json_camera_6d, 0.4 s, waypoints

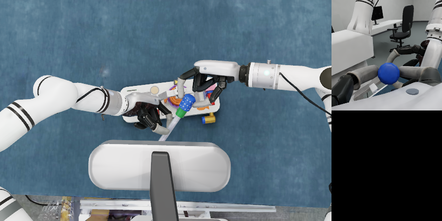R 56 -22 824, -65 76 -7, -75 -62 25, 28, tips -1 95 124, -16 120 151, -14 79 81, -30 80 71, -46 83 61. L 8 51 869, 80 59 -11, 35 -31 88, 13, tips -2 94 118, 21 109 144, 18 80 82, 34 81 71, 54 79 71. Camera 1120, 0 -15 -99
{"right": {"position": [0.056, -0.022, 0.824], "rotation": [-0.148, -0.215, -0.965, -0.745, -0.617, 0.252], "gripper": 0.028, "thumb": [-0.001, 0.095, 0.124], "index": [-0.016, 0.120, 0.151], "middle": [-0.014, 0.079, 0.081], "ring": [-0.030, 0.080, 0.071], "little": [-0.046, 0.083, 0.061]}, "left": {"position": [0.008, 0.051, 0.869], "rotation": [-0.489, 0.742, 0.458, 0.355, -0.310, 0.882], "gripper": 0.013, "thumb": [-0.002, 0.094, 0.118], "index": [0.021, 0.109, 0.144], "middle": [0.018, 0.080, 0.082], "ring": [0.034, 0.081, 0.071], "little": [0.054, 0.079, 0.071]}}

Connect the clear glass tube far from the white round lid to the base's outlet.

{"right": {"position": [0.052, -0.016, 0.828], "rotation": [-0.150, -0.215, -0.965, -0.746, -0.616, 0.253], "gripper": 0.000, "thumb": [-0.001, 0.094, 0.124], "index": [-0.016, 0.120, 0.151], "middle": [-0.014, 0.079, 0.081], "ring": [-0.030, 0.080, 0.071], "little": [-0.046, 0.083, 0.061]}, "left": {"position": [0.008, 0.051, 0.869], "rotation": [-0.488, 0.743, 0.457, 0.356, -0.309, 0.882], "gripper": 0.000, "thumb": [-0.001, 0.094, 0.119], "index": [0.021, 0.109, 0.144], "middle": [0.018, 0.080, 0.082], "ring": [0.034, 0.081, 0.071], "little": [0.054, 0.079, 0.071]}}
